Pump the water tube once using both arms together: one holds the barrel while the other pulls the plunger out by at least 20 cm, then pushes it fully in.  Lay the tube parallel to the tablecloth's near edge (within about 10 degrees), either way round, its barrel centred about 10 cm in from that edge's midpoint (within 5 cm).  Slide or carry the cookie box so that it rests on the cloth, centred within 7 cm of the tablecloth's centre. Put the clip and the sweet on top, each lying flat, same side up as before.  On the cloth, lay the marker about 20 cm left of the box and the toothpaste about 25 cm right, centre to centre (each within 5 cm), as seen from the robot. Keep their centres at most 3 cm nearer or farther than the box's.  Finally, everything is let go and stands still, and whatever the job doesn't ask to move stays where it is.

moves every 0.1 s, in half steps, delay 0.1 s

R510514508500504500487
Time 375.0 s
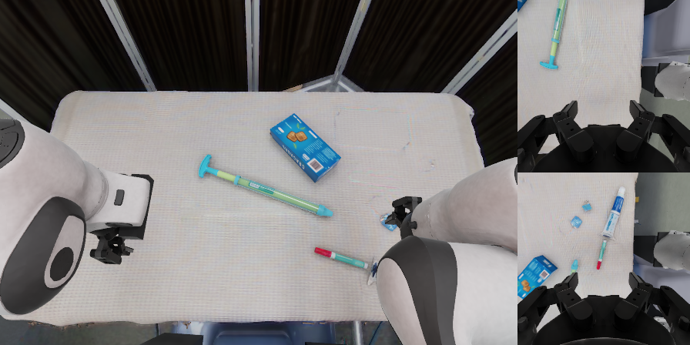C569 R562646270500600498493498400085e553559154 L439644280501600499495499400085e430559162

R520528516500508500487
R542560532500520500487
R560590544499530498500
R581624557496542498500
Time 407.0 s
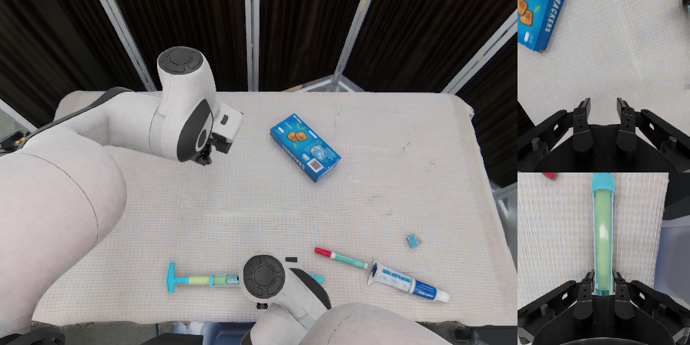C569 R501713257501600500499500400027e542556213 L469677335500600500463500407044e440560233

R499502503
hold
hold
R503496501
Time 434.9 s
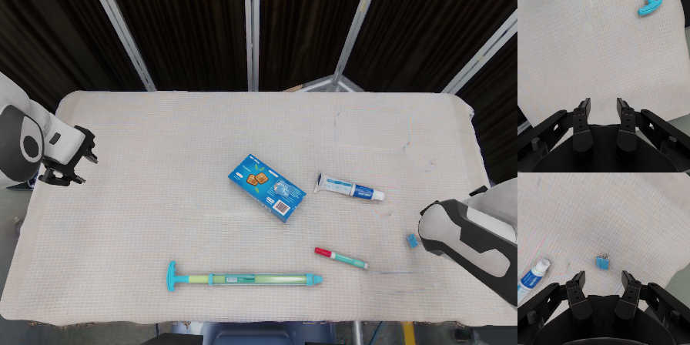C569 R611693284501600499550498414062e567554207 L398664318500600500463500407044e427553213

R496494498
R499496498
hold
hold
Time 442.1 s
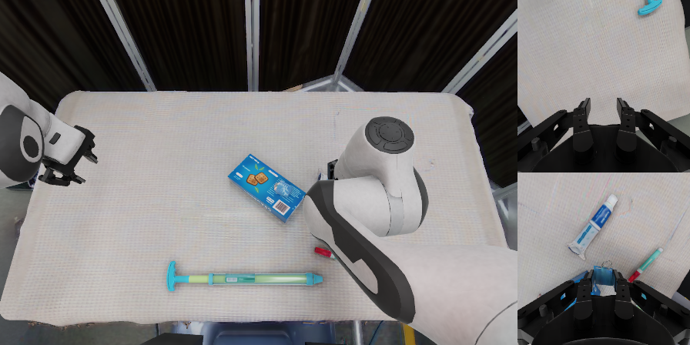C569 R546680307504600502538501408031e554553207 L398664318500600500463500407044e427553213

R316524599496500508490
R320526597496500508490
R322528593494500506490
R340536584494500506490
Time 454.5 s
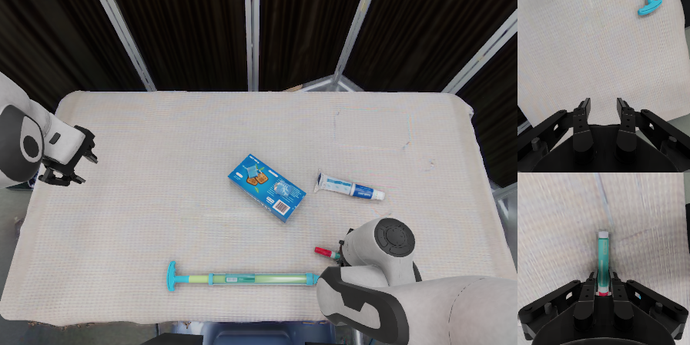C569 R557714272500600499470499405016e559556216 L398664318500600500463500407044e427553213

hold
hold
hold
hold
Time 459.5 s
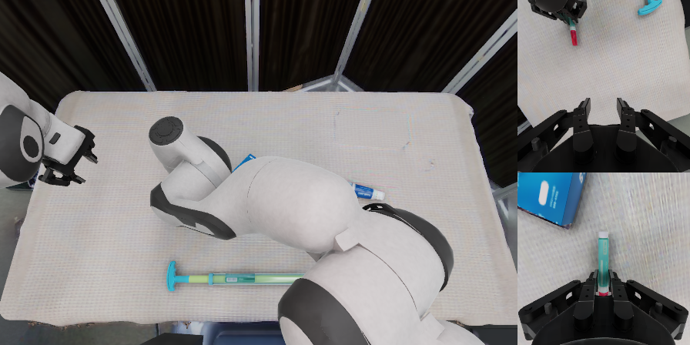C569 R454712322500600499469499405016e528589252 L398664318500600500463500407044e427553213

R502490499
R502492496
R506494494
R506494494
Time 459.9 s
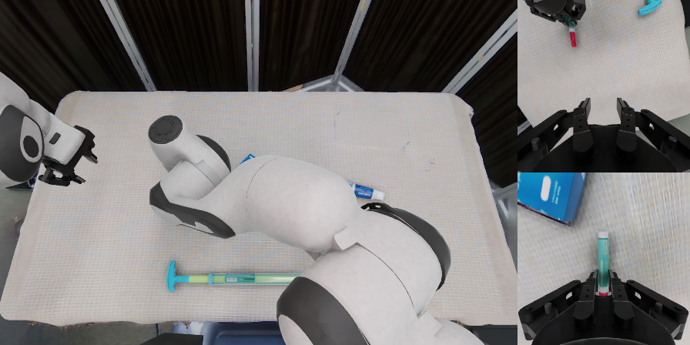C569 R454711323500600500469500405016e528590252 L398664318500600500463500407044e427553213

R506494494
R506494494
R506494494
R506494494
R507496493
R504498492
R504500492
R504500495
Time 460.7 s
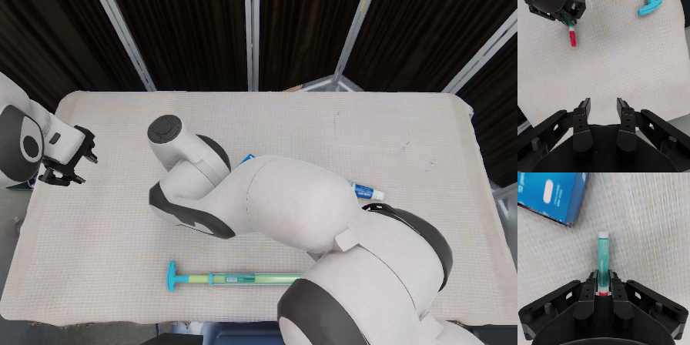C569 R454711323501600500470500405016e528589252 L398664318500600500463500407044e427553213

hold
hold
hold
hold
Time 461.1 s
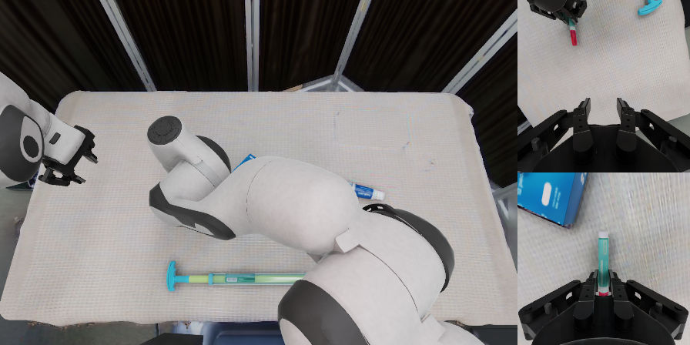C569 R454711322501600500470500405016e528589252 L398664318500600500463500407044e427553213

R501500502501500502522
R501500502501500502522
R501502502501500502522
R499502503501500502514
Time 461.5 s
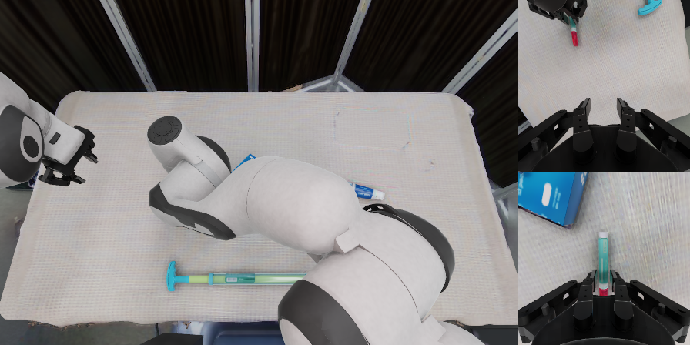C569 R455711322501600500470500405029e528588252 L398664318500600500463500407044e427553213

hold
hold
hold
hold
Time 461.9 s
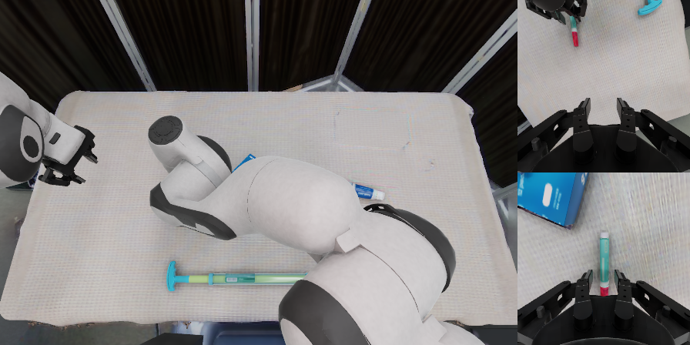C569 R455711322501600500470500405038e529588252 L398664318500600500463500407044e427553213

hold
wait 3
R500480500
R500458500
R514420493
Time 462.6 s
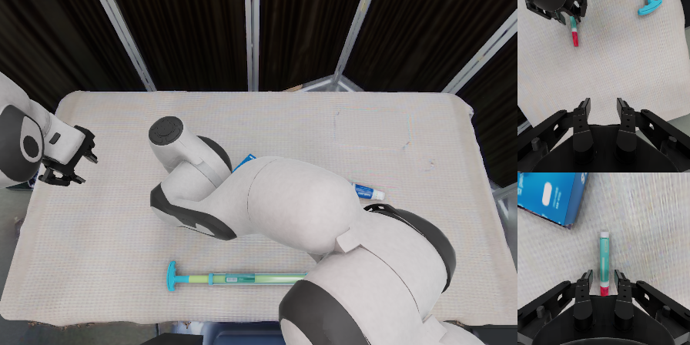C569 R454710323500600500470500405038e529588251 L398664318500600500463500407044e427553213

R531388482
R562360459
R588344440494500499500
R606344428494500499500
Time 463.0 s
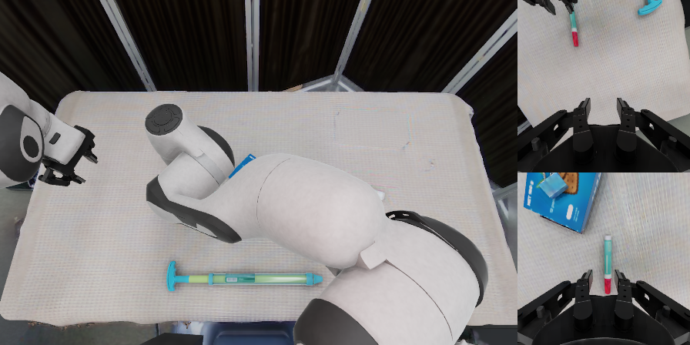C569 R458696323500600502469502405038e533580246 L398664318500600500463500407044e427553213

R616352422494500499500
R607374425494498499500
R593394430
R567422442
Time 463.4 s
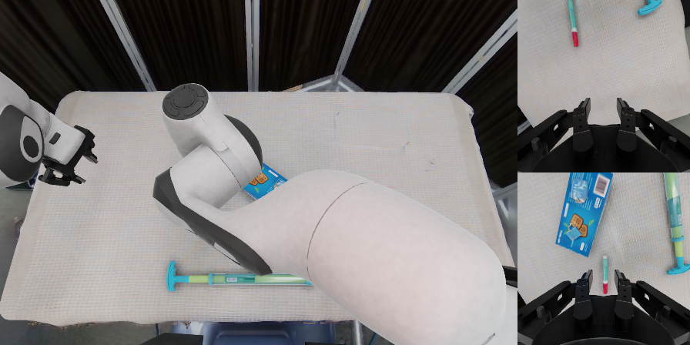C569 R474675316500600502469502405038e541564230 L398664318500600500463500407044e427553213

R545444452
R520470465494498502500
R502486475494498502500
R493496483492498503500
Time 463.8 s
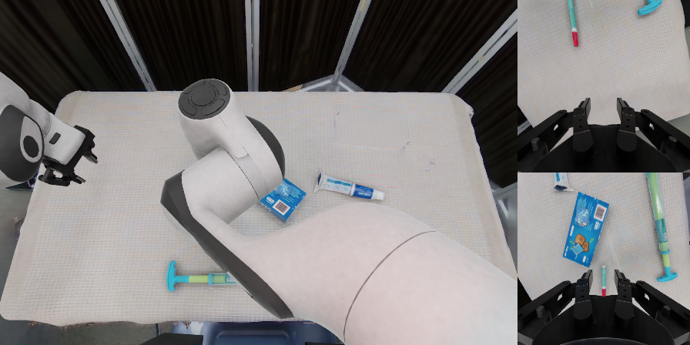C569 R482666311502600503469503405038e544558219 L398664318500600500463500407044e427553213

R488498486493498504500
R490496488493498504500
R488494489493498504500
R490494492495498503500
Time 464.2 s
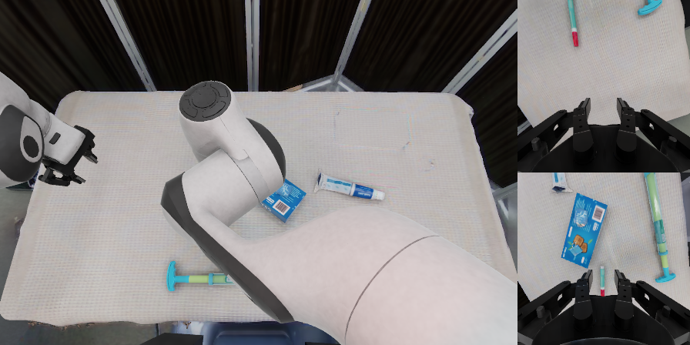C569 R482666310501600502469502405038e545558219 L398664318500600500463500407044e427553213

R492494496
R496494501
R497494502
R499494503
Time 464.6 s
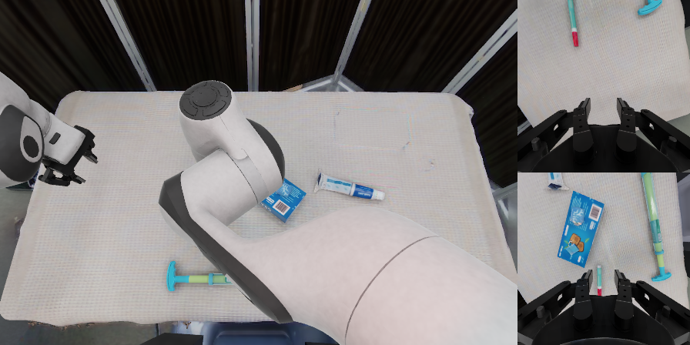C569 R481666309500600500470500405038e545557219 L398664318500600500463500407044e427553213

R499496503
hold
hold
hold
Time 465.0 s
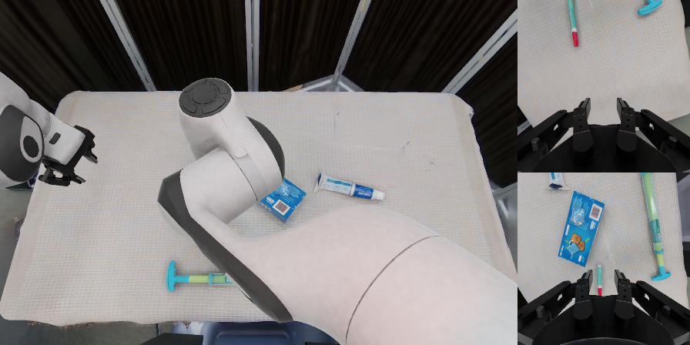C569 R481665309500600500470500405038e545557219 L398664318500600500463500407044e427553213

hold
hold
hold
hold
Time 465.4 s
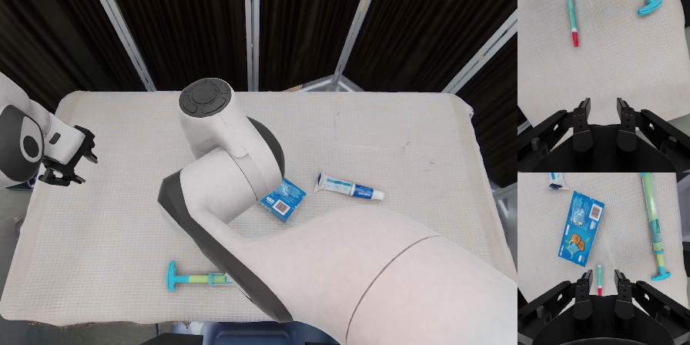C569 R481665309500600500470500405038e545557219 L398664318500600500463500407044e427553213

hold
hold
hold
hold
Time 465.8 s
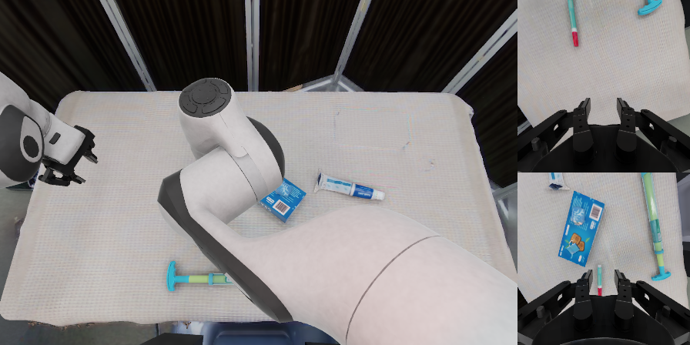C569 R481665309500600500470500405038e545557219 L398664318500600500463500407044e427553213

hold
hold
hold
hold
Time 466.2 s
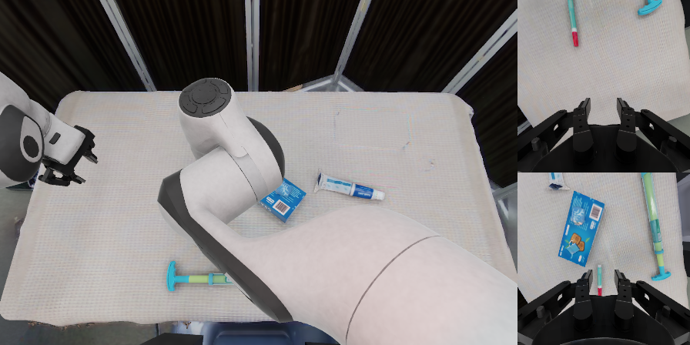C569 R481665309500600500470500405038e545557219 L398664318500600500463500407044e427553213

done
